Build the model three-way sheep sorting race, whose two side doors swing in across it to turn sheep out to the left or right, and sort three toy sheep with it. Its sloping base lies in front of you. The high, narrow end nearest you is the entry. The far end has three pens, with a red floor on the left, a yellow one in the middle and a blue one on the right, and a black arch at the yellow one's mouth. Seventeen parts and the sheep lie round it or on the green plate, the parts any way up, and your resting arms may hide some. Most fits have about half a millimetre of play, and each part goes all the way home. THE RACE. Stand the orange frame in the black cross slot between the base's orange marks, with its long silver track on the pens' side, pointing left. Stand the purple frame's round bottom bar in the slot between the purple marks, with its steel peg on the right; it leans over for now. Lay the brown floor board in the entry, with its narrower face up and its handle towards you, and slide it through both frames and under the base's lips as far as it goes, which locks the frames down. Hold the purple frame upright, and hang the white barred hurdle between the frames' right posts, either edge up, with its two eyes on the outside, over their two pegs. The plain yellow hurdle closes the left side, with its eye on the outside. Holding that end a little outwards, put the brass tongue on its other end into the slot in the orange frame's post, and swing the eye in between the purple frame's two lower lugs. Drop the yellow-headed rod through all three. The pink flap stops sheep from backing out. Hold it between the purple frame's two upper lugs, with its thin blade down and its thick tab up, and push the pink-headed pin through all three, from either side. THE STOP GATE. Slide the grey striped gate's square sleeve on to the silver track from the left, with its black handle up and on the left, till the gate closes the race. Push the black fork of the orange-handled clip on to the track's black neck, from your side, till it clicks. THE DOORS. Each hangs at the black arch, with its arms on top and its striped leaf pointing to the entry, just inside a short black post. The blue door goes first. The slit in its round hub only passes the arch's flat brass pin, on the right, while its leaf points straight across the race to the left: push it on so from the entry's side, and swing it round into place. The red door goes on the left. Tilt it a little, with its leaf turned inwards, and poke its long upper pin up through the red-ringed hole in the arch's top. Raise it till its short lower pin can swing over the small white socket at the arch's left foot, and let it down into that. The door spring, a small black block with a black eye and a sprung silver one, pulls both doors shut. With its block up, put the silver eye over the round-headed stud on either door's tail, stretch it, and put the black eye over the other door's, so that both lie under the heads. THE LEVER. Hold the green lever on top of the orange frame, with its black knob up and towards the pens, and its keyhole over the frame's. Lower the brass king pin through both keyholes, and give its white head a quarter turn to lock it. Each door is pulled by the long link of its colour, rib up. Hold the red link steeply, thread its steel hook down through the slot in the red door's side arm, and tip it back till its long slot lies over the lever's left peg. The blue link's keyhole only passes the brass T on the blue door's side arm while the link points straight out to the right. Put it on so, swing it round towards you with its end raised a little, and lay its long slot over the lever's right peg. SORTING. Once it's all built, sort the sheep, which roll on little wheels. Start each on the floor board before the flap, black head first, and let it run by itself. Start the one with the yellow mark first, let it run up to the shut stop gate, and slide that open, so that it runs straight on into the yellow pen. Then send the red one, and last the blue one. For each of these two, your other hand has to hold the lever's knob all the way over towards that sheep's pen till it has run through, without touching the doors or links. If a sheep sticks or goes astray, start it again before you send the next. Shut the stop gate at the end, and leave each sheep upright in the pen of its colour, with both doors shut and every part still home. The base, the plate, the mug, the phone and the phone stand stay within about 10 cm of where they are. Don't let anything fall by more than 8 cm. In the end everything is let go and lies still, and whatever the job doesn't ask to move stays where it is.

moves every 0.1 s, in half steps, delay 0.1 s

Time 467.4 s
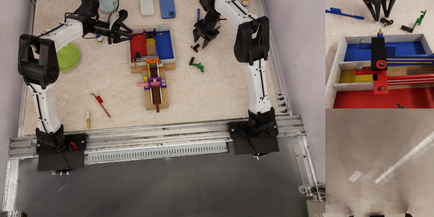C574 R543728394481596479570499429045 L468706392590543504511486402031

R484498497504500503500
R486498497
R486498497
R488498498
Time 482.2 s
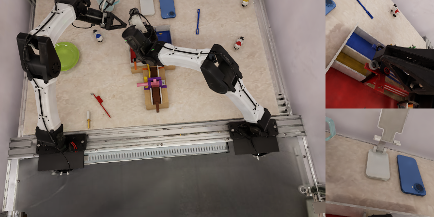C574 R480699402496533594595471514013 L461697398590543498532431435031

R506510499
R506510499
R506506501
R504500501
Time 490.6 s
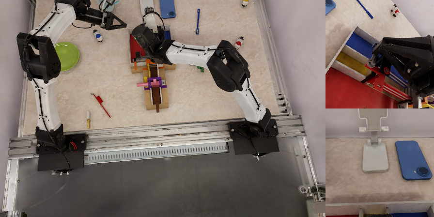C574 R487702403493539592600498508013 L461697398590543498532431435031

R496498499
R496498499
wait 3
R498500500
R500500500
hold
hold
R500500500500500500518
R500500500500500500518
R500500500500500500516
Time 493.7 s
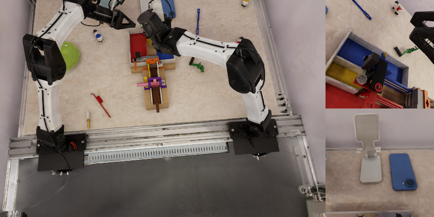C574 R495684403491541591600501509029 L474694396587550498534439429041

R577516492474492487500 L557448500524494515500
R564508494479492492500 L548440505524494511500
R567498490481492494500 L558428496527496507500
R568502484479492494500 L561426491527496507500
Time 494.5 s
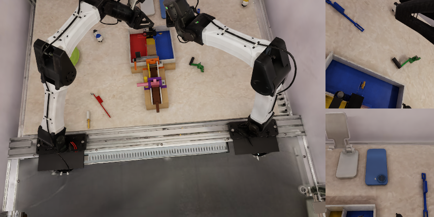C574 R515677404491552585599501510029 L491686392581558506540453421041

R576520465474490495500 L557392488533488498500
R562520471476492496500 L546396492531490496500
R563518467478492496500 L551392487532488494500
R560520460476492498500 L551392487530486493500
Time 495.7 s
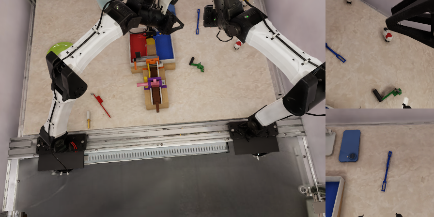C574 R545670393487565575599506512029 L518672380577558526550468420041

R557544431471492503500 L556458474507466483500
R547540442475492502500 L539462485507470485500
R543536441477494504500 L536480482503470486500
R542538439477494504500 L529498487500468488500
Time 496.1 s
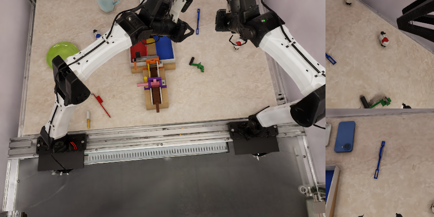C574 R554669385484568571599510512029 L527673373576557532558466426041

R551544432475494505500 L527520487496464489500
R541540442479496504500 L517506497500468490500
R536540437479494506500 L518504493500470488500
R529544432477492506500 L518510491501468486500
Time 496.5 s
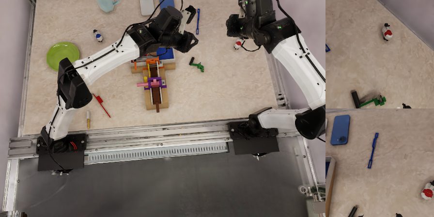C574 R562668379483570569599513511029 L530682370570561537566463435041

R539554422474494507500 L514532488498466489500
R530548436477494506500 L510516492500470490500
R511544453479492504500 L510510488502474488500
R495542475481492503500 L509514485502474490500
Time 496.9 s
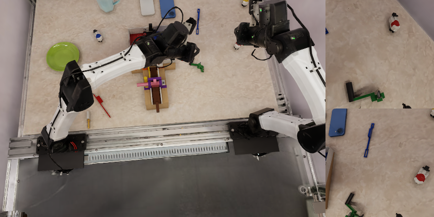C574 R569668370481571567598518510029 L533692365566563541573460445041

R488548486482492501500 L502536480501474494500
R492546488482494499500 L502526480501476494500
R492546490484494499500 L503518482503478492500
R494544491484496499500 L502506490506478491500
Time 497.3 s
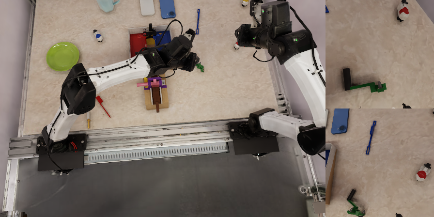C574 R568669369479572566598518511029 L533703359560567543578460452041

R493540493484496499500 L499504496506478491500
R495528495488498500500 L496504497506480491500
R498512498 L496498497508482491500
L498494500508484491500
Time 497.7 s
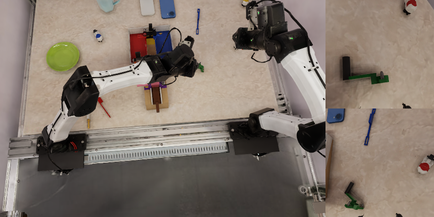C574 R568675368479577560598518511029 L532708356558568545581460458041

L498490502508484491500
L499486504508486491500
L499488504508486491500
L498490502507488493500
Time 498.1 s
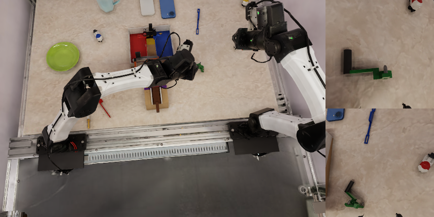C574 R568675368479577560598518511029 L532710355556568547582459461041

L498490502509488494500
L497486504509490494500
L499482508509492494500
L500478510509492494500
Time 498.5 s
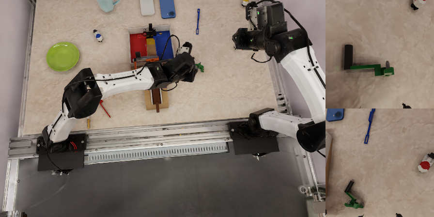C574 R568675368479577560598518511029 L532712354556568548583459462041

L500476510509492494500
L498476510509492494500
L499478508507494495500
L499482504505496497500
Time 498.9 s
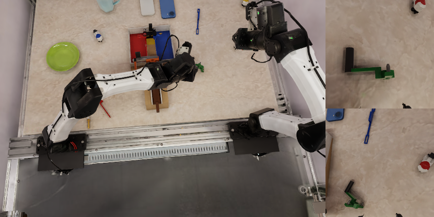C574 R568675368479577560598518511029 L532711355555567550583459463041

L501478504505498497500
L502478502
L502480500
L502484500
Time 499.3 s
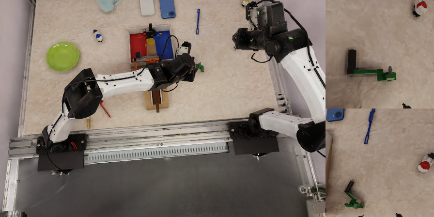C574 R568675368479577560598518511029 L532711355555566552584459464041

L500490498
hold
L500504498
L500506498
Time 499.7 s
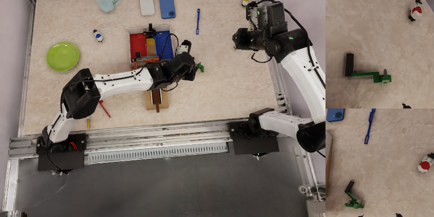C574 R568674368479577560598518511029 L532708355556564553583458464041

L500506500
L500506498
L500506498
L500506498
L500504498
L500504498
L500504498
L515514507
L528522513
L537530521
L536550523
L519564516496500509500
L510568514496500511500
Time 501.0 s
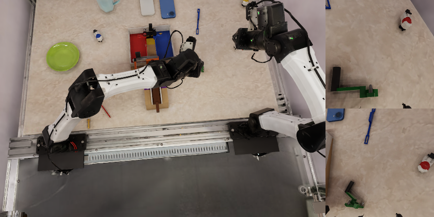C574 R568674368479577560598518511029 L538706358558561554581455463041

L507558516496500509500
L509546518497500506500
L507544520497500506500
L505548517497500508500
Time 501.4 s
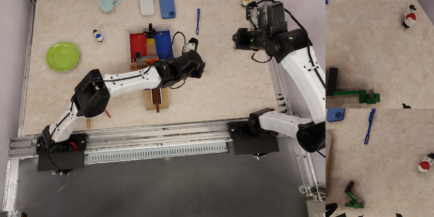C574 R568674368479577560598518511029 L540710359557562554582456463041

L505548515497502508500
L505550517497502508500
L503552517497500508500
L501550516497500508500
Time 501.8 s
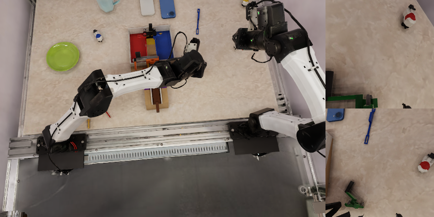C574 R568674368479577560598518511029 L542711360558561554582456463041

L497546516497500508500
L494542513497500508500
L494538513497500508500
L494538513497500508500
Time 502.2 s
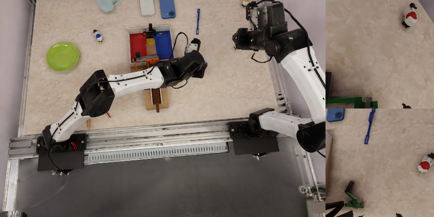C574 R568674368479577560598518511029 L542712360558562553582456463041

L494538513497500508500
L492538513497500508500
L490530508497500508500
L495512505
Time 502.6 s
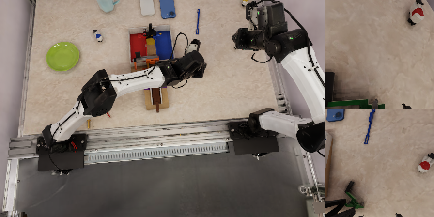C574 R568674368479577560598518511029 L542716362556564553583457464041

L500496500
L507488497
L505490497
L505492497
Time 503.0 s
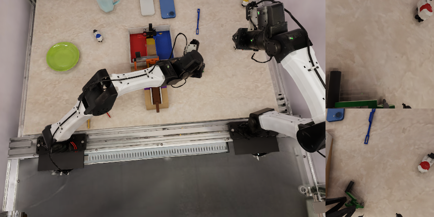C574 R568674368479577560598518511029 L541718362555565552584458464041

L503492496
L503494496
L502494498
L502494498
L500494500
L500494500
L500496502
L500494500
L500494500
L500496500
L500496500
L500496500
L500496500502500498460
L500496500502500498460
L500496500502500498474
L500496502500500498491
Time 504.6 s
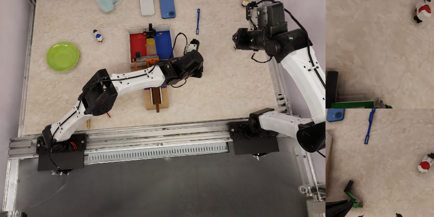C574 R568674368479577560598518511029 L541718362555565552583458464009

L498496502500500500491
L498496502500500500491
L500496498
L500496498
L500496500
L498496500
L498496500
hold
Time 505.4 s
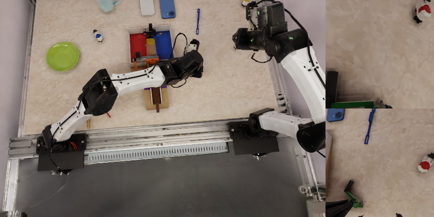C574 R568674368479577560598518511029 L541718362555565552583458464009

hold
hold
hold
hold
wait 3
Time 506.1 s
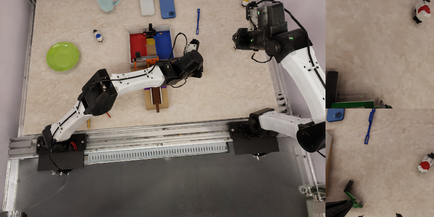C574 R568674368479577560598518511029 L541717362556564553583458464009

hold
hold
hold
R469494504497488508520
R440486507493476517520
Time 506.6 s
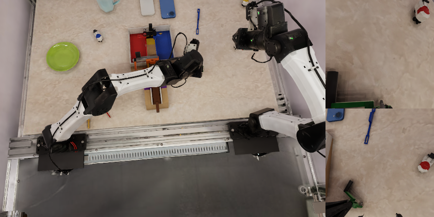C574 R568674368478577560598519511032 L541717362556564553583458464009

R435486508492474519513
R427486511487466524500
R421486508485458526500
R412476512484452532500 L506472499498500498491
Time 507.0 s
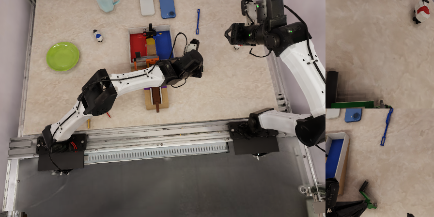C574 R560671370466576556594528520049 L541717362556564553583458464009

R410472512483450536500 L511442498497502493491
R437486501485462526500 L513442498499500492491
R444486496487464526500 L516414511500500478491
R448486493487466526500 L516400521500498467491
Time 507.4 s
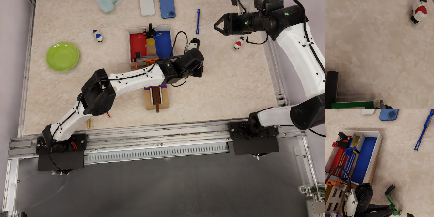C574 R549667374444571542583543536049 L541713362556565551583457463009

R450480497487466526500 L517398528499498463491
R445476502488464530500 L515394539499498453491
R441474501488460534500 L509394552498496445491
R452480497489466528500 L506416546497498453491
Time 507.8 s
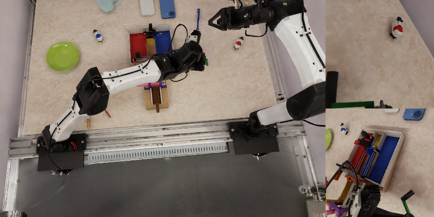C574 R542662376430564531571554545049 L543700364566556551575445463009

R453478500488466530500 L500414545497500449491
R455476500488466530500 L501406541500502443491
R462478499491472527500 L503420527501504451491
R462476499490470531500 L497404530504504448491
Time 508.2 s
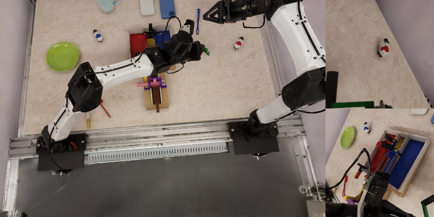C574 R537659379421557522559563551049 L541693370573546551566433465009

R462472497488468534500 L492390533505506442491
R468472498490472531500 L489406524505506450491
R469470500490470533500 L481396527506508446491
R470470495490468535500 L475390524508510445491
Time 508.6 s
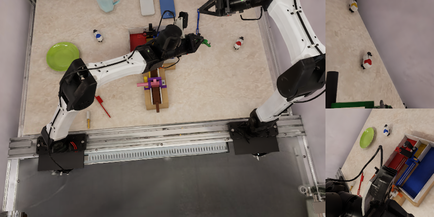C574 R533655381412546512544570556049 L538684374581531550552422465009

R474470495490470533500 L477402514507510450491
R480474500490472533500 L468394510511512449491
R484478501488476532500 L462388507514514448491
R487480504490478531500 L461396503513514452491
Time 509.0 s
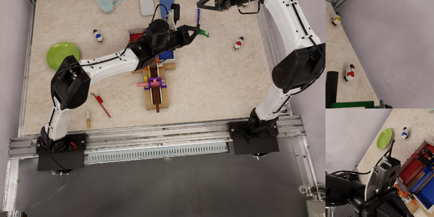C574 R530650383406535501529576559049 L534674376587515548536415462010

R490486498490482523500 L453392500515516450491
R493492495493486517500 L446392494517516450491
R496496489494490511500 L443398488517518452491
R496500487492492509500 L432402483518516457491
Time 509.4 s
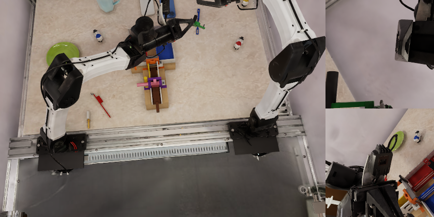C574 R528648385404526495518578560049 L525662377590495543516411456010

R498502489491494506500 L426410482519516461491
R498502489491494506500 L428422481517514464491
R498504491493496505500 L439430481518514469491
R499506496493498503500 L449442478517512473491
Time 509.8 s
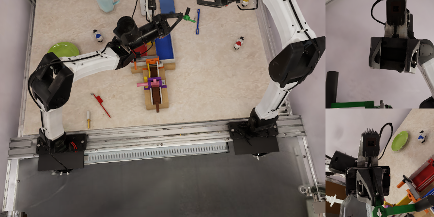C574 R528647384403524493515579559049 L515653376590480538501413451010

R500508498 L460454476514512478491
R500510500 L465462479511510482491
R500512502 L470466484511510484491
R500512502 L474470487509508485491
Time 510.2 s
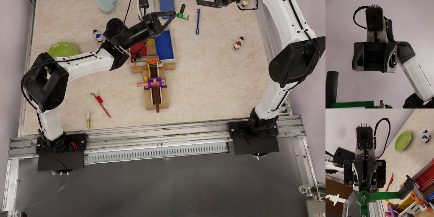C574 R528647383403523492514580559049 L510649373590472534494415447010

R500510502 L476476489508506487491
R500506502 L477480492506506489491
L477480492506506489491
L479480494506506489491
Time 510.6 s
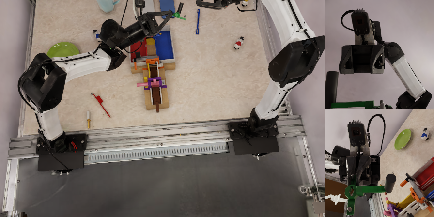C574 R528648383403523492514581557049 L507646371590468531489417445010

L482484497506504491491
L488490498503502492491
L492492501503502494491
L494496501
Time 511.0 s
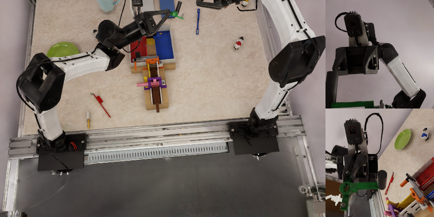C574 R528648383403523492514581557049 L506644371589466529487418444010

L493496503
L493496503
L495496503
L497500504
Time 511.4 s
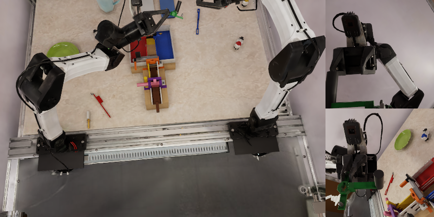C574 R528648383403523492514581557049 L505643370589464528486419443010

L502504502
L502508502
L503510505
L503510505
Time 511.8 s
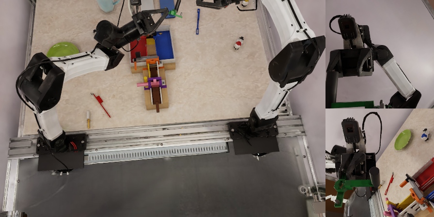C574 R528648383403523492514581557049 L504642370588462528484420442010

L503510505
L503510505
R478500500502500498500 L503510505
R454498498 L503510505
R440498495504500499500 L503510505
R433490490506500499500 L503510505
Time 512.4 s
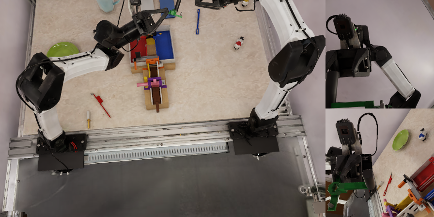C574 R526650384403524493516581556049 L504642370588462528484420442010

R443480489510500502500 L503510505
R455472492512502502500 L504508503
R471466493513502505500 L502504502
R476466489511502504500
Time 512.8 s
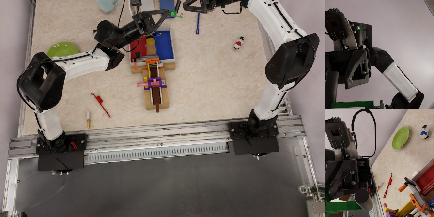C574 R517654384404526492517582555049 L505644371589463528485419443010

R476468485511500504500
R479468484511500504500
R479468484511498504500
R479468484509498504500
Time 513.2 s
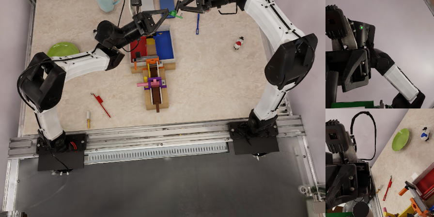C574 R514654384404525492517582555049 L505644371589463528485419443010

R483466485509500504500
R481470482509498504500
R481472482509498504500
R485472481509498504500
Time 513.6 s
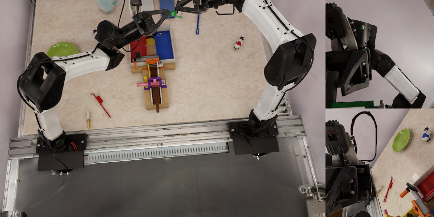C574 R512654384404525492517582555049 L505644371589463528485419443010

R489470484509498504500
R493470484509498504500
R495466485509500504500
R495466485509500504500
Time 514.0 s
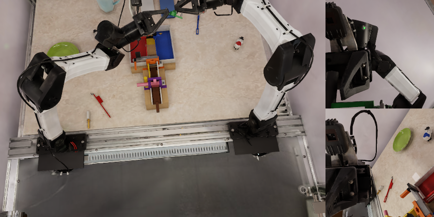C574 R511655383404525492517582555049 L505644371589464528485419443010

R495468485509498504500
R497468485509498504500
R498476489508498503500
R500486498
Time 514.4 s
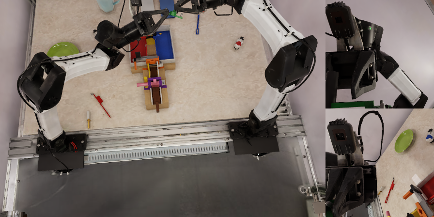C574 R510652382403524492516581557049 L505644371589464528485419443010

R500496502
hold
hold
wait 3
R500502502500500500460
